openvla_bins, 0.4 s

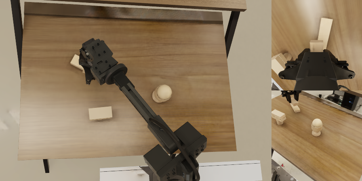R -111 -56 722, -18 19 96, 29 -93 24, 27. Camera 777, 19 -19 -96

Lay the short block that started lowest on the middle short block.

141 167 110 134 121 85 105
